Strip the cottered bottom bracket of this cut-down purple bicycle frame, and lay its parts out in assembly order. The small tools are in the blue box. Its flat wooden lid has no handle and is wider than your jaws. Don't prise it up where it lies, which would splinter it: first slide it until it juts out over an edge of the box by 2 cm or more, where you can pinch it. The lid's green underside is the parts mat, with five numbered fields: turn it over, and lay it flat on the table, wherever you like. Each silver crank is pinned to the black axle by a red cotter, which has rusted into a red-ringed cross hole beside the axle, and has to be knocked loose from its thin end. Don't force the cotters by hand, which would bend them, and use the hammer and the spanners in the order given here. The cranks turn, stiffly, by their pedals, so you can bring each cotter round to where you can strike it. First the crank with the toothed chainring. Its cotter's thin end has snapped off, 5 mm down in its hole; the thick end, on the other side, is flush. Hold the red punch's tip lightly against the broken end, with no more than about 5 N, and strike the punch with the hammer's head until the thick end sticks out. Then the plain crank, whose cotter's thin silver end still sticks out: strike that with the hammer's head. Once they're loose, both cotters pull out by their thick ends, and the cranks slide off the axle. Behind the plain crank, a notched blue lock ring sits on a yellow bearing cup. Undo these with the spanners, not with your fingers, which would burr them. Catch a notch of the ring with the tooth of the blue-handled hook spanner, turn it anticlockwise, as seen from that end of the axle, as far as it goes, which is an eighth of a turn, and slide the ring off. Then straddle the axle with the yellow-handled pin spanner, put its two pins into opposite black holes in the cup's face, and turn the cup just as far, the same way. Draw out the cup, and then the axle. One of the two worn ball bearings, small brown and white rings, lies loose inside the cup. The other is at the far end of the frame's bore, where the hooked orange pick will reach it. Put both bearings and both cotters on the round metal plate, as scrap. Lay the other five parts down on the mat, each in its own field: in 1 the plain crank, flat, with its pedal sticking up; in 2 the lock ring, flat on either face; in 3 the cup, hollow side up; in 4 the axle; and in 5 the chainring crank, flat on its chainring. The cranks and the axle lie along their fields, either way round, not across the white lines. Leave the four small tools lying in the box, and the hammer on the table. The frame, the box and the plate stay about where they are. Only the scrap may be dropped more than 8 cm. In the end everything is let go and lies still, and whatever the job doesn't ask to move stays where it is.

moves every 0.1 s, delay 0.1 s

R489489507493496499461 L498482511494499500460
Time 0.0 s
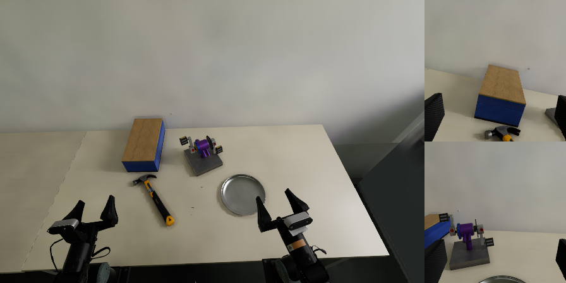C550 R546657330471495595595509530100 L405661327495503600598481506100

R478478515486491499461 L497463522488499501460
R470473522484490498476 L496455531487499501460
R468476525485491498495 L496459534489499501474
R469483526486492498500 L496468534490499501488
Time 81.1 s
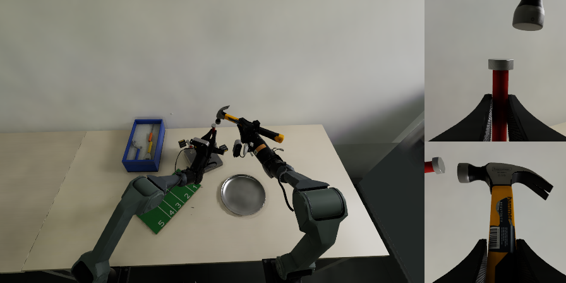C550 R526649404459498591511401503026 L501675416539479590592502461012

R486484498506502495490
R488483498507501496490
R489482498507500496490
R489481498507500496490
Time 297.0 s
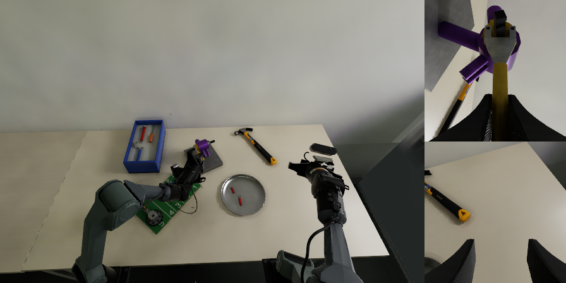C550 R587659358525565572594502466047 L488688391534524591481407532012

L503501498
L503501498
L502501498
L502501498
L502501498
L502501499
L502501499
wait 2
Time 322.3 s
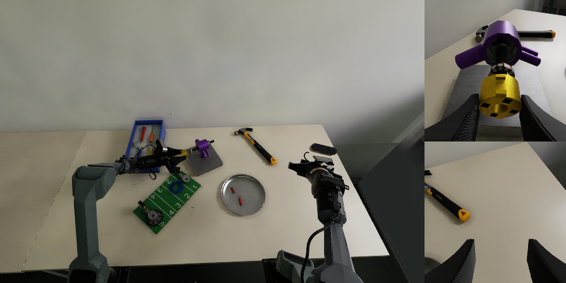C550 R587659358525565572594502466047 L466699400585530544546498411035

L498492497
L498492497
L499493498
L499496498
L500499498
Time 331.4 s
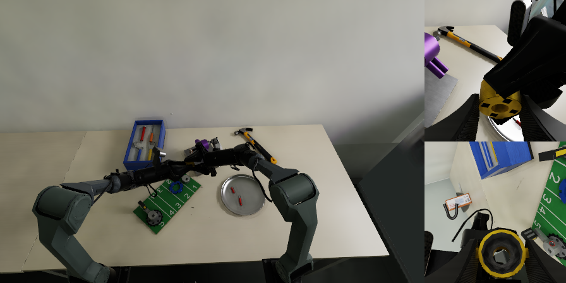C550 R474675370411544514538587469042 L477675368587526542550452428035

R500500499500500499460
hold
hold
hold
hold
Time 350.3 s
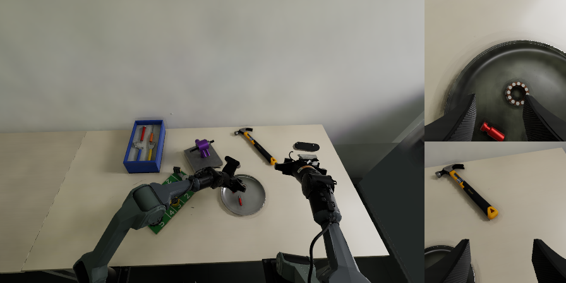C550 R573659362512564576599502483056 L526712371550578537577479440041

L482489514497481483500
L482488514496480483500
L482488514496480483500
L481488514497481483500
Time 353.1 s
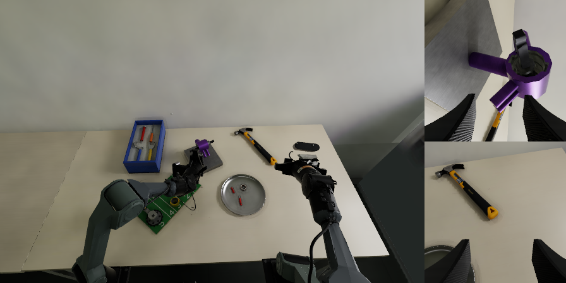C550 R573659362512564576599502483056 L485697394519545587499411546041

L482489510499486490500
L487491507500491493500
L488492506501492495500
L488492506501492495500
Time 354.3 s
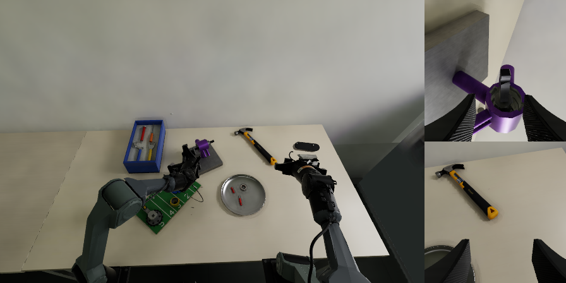C550 R573659362512564576599502483056 L478694398506547588471416546041

L495494502
L496495502
L497497501
L498499501
hold
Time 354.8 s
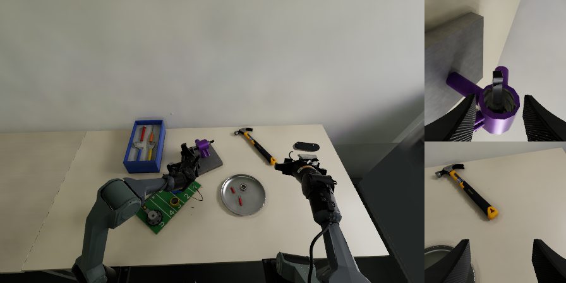C550 R573659362512564576599502483056 L477692398505545589469416545041

hold
hold
hold
L501506506501501501491
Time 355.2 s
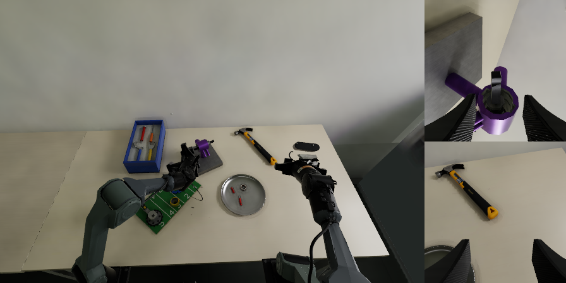C550 R573659362512564576599502483056 L477692399505545589470416544041

L502510512502501501491
L502512514502501501495
L502514514
L502513512
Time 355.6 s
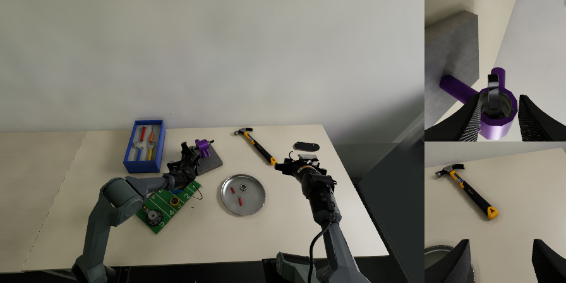C550 R573659362512564576599502483056 L477693402506543590471414543033

L503510511
L503510508
L503510507
L503511507
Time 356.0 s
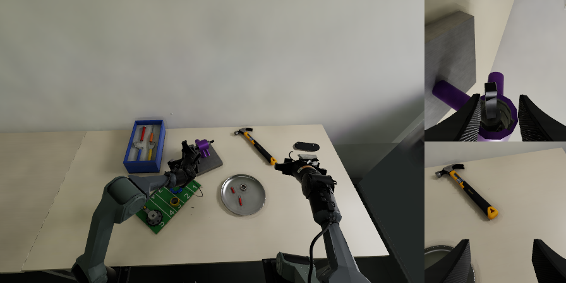C550 R573659362512564576599502483056 L476694405505542591470414541033

L504511506
L504511505
L505511504
L505510502
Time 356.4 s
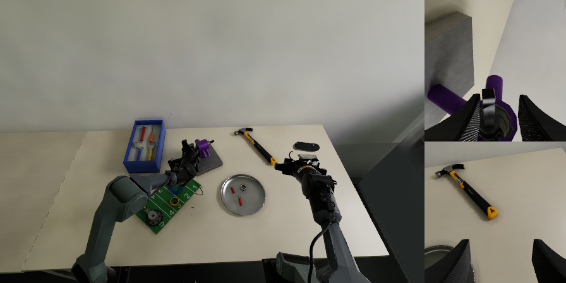C550 R573659362512564576599502483056 L476695407504541591470414541033

L504510501
L504509500
L504509500
L504509500
L504509500
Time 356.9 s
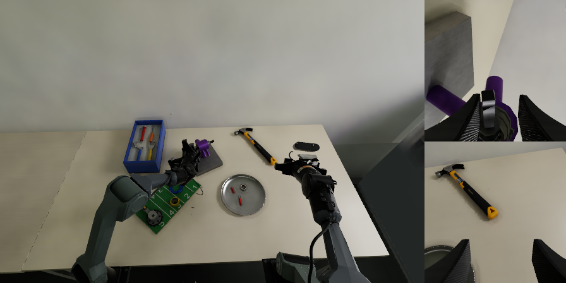C550 R573659362512564576599502483056 L476695408505542591470414541033

L503508499
L502505499
L501502500
hold
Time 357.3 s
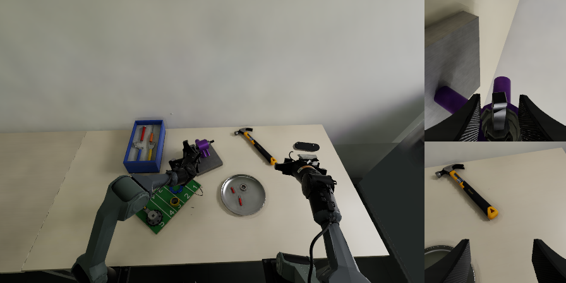C550 R573659362512564576599502483056 L477697408506543590471414543033

L501499500500500500467
L500500500500500500467
L500500500500500500483
L500500500500500499491
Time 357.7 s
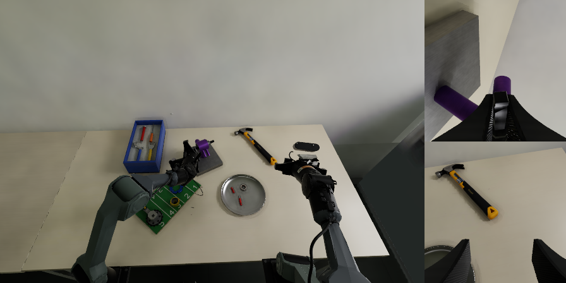C550 R573659362512564576599502483056 L477697408506543590472414543010

L500500500500500499491
L500500500500500499491
hold
hold
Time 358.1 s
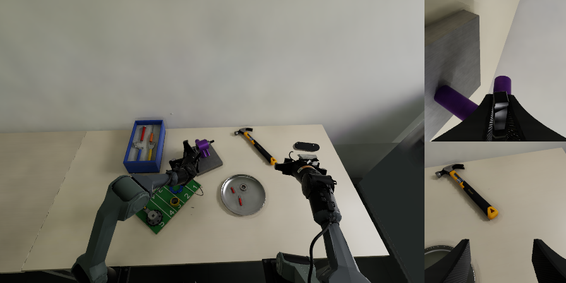C550 R573659362512564576599502483056 L477697408506543590471414543010

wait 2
L500498499500500501491
L500496499499500502491
L500496498498500504491
L500495498498500505491
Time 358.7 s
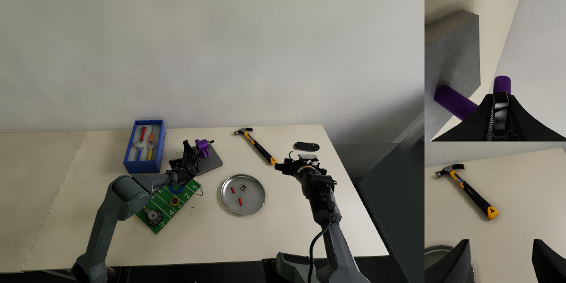C550 R573659362512564576599502483056 L477697408506543590472414543010

L500495498498500504491
L498495497498499503491
L495496496
L493497496
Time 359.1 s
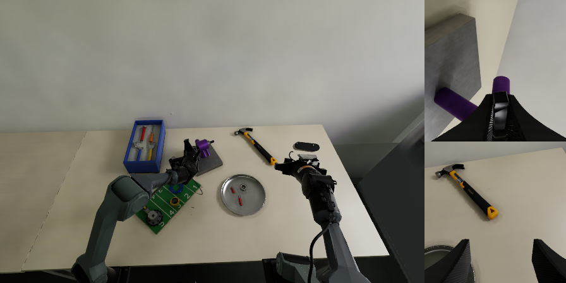C550 R573659362512564576599502483056 L477697408504545589476414545010

L491498496
L490498495
L491497495
L491497495
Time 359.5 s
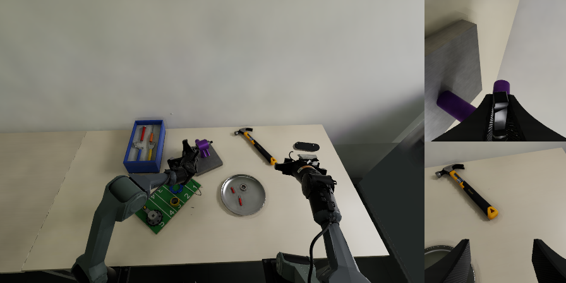C550 R573659362512564576599502483056 L475697407504546589476414546010

L490498495
L490498495
L490498495
L492497496
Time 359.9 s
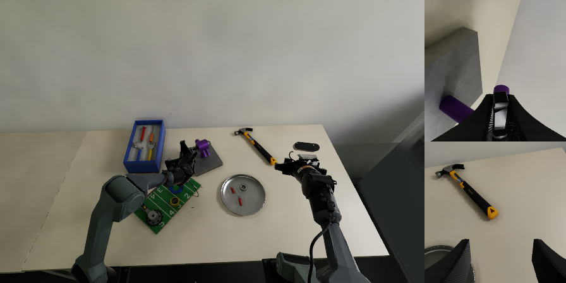C550 R573659362512564576599502483056 L473697405504546589475414546010

L491497496
L491497495
L490497495
L490497495
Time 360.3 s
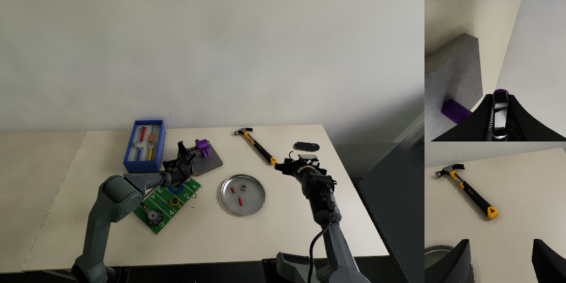C550 R573659362512564576599502483056 L470697404504546589475415546010

L491497496
L491497496
L491496496
L491495495502500500491
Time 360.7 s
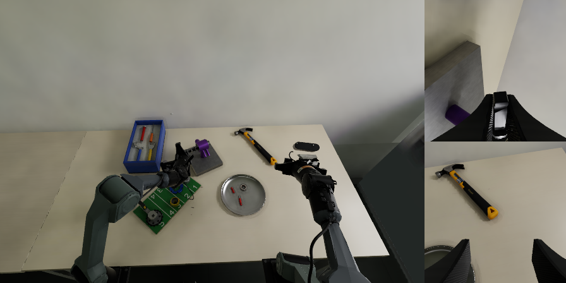C550 R573659362512564576599502483056 L468697403504547588476415546010

L490495495
L492495497
L491495497502499499491
L490495496
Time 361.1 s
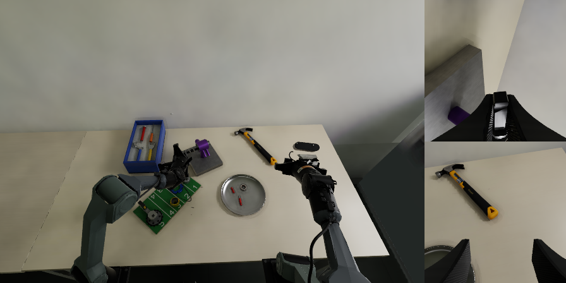C550 R573659362512564576599502483056 L466697401505546588476415546010

L488495496
L488494496
L491494497
L491494497503499500491
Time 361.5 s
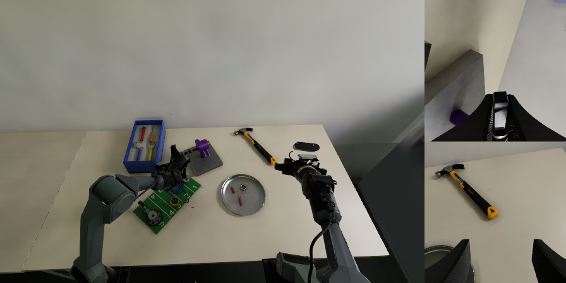C550 R573659362512564576599502483056 L463698400505547588475415546010

L490495497503499499491
L489495496503499499491
L489493496503499499491
L491490498503498499491
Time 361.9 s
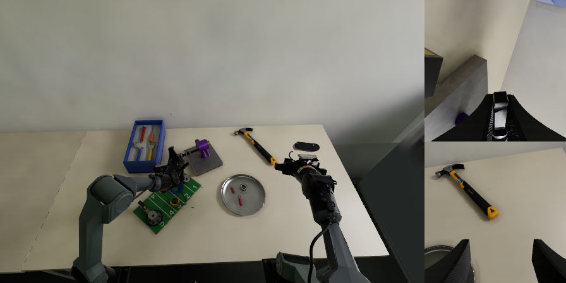C550 R573659362512564576599502483056 L461699398506547588475415547010

L490489499504498498491
L489489499504498498491
L488490499505498497491
L488490499505498497491
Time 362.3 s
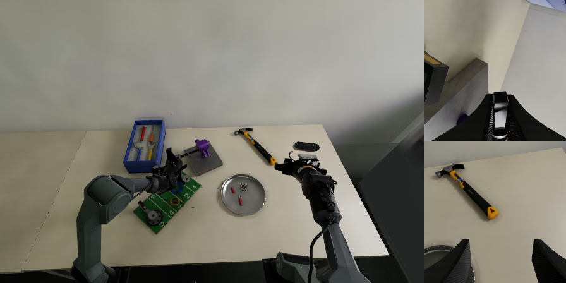C550 R573659362512564576599502483056 L459699397507546588473416546010

L490490499504498498491
L491489499504498498491
L490489499505499498491
L489490498505499498491
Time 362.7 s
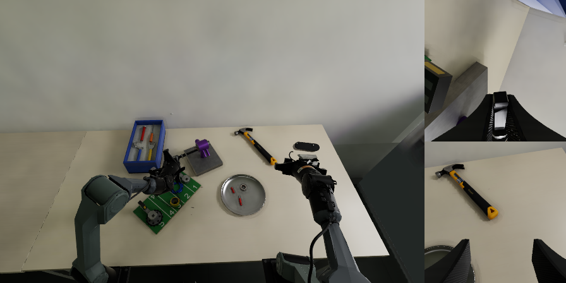C550 R573659362512564576599502483056 L457700396507546589472416546010

L488490498505498497491
L491489499505498498491
L494488501504498498491
L495488502504498499491
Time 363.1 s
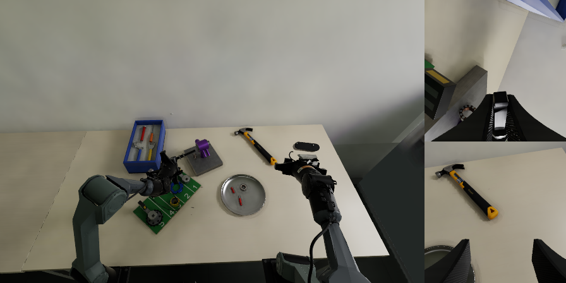C550 R573659362512564576599502483056 L455700395508544589470416544010

L496489502504499499491
L496490501504499499491
L496490501503498499491
L497491502503498500491
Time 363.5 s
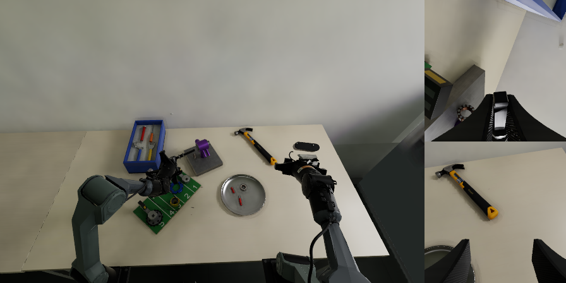C550 R573659362512564576599502483056 L455699395508543590469415543010

L498494501
L499498501
hold
hold
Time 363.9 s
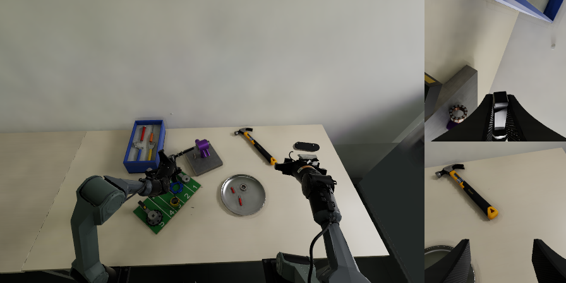C550 R573659362512564576599502483056 L454697396507541591469414541010

hold
hold
L496503493493504503491
L492507487487508506491
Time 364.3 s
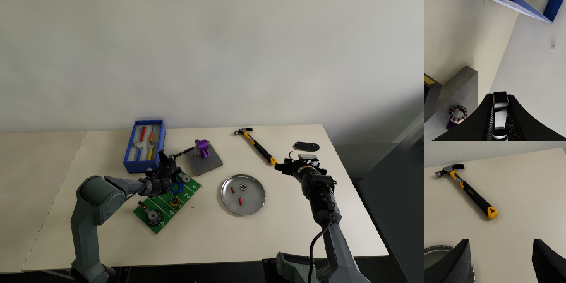C550 R573659362512564576599502483056 L454697395507542591469414542010

L491511481482512508491
L490515478479514509491
L491516476479515509491
L492515475479516508491
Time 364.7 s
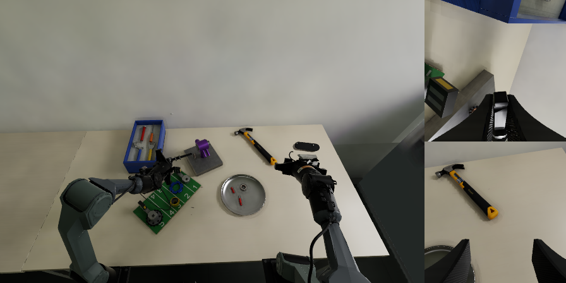C550 R573659362512564576599502483056 L450698390514559580483422560010

L493515474480517507491
L494515473480519505491
L494513473480518505491
L493511474480517506491
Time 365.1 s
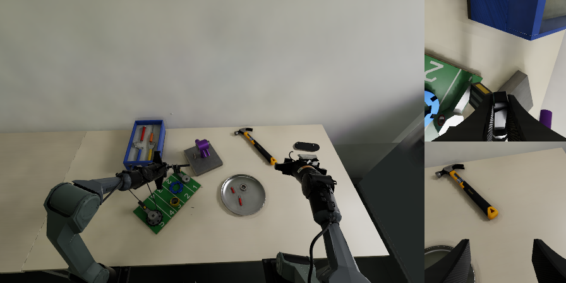C550 R573659362512564576599502483056 L447702382523575562500436577010

L492510475480517506491
L490510476481517506491
L490510475481518505491
L491509474481519503491
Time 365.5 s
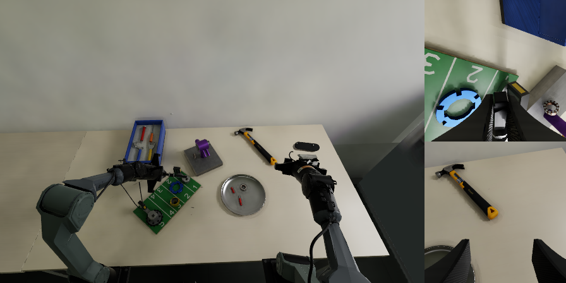C550 R573659362512564576599502483056 L444705375528587541518453586010

L491510473481519502491
L491512472480519502491
L491513471479519501491
L491513470479519500491
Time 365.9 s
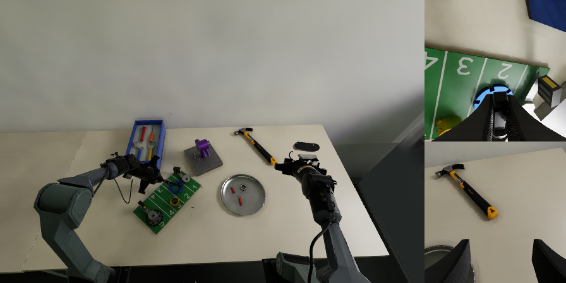C550 R573659362512564576599502483056 L441706368533592520536468588010

L490513469479520499491
L489512468479520499491
L489511468479520498491
L489510470481518498491
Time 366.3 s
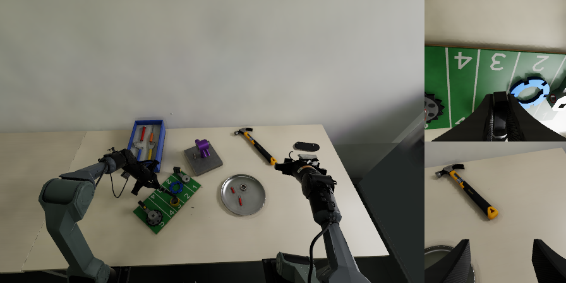C550 R573659362512564576599502483056 L438708361537593496553483583010

L492508476484514498491
L495509482487509499491
L498511487489505500491
L499512490491502501491
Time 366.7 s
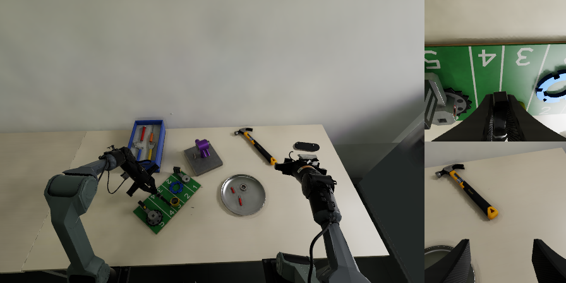C550 R573659362512564576599502483056 L436711357537591482562490578010

L500512491491502501491
L500511491491502501491
L500511491491501501491
L500510490492501501491
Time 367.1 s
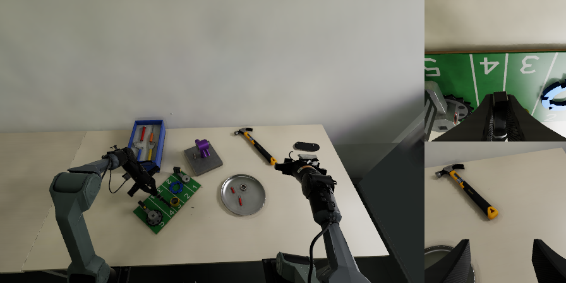C550 R573659362512564576599502483056 L436714357536591479562493578010

L500507490493501501491
L500504490493501501491
L500503491494501501491
L501503491494501500491
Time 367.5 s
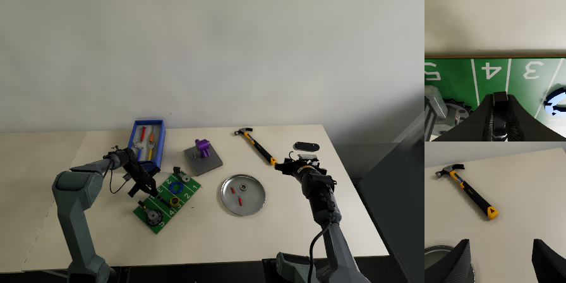C550 R573659362512564576599502483056 L436715357536591478562495578010

L501503490494501500491
L501502490494501500491
L501501492495501500491
L501501495497501500491
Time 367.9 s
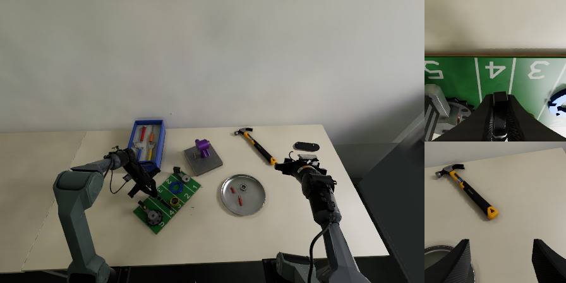C550 R573659362512564576599502483056 L436715355536590474562498578010

L501501497
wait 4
L500504499
L500507499
L501510500
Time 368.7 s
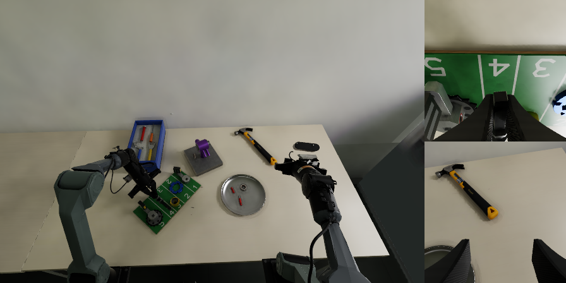C550 R573659362512564576599502483056 L436716354536589472563499578010

L501508500
L501509501
L500509501
L500508501
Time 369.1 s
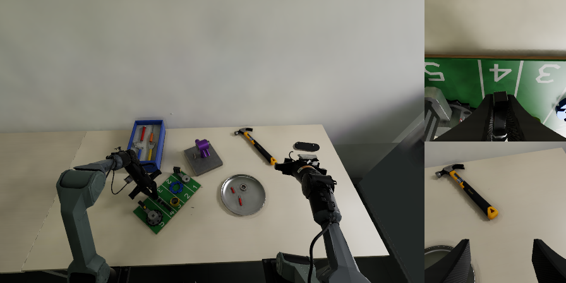C550 R573659362512564576599502483056 L436718354535589471563500578010

L500508501
L501508501
L501506501
L501504500
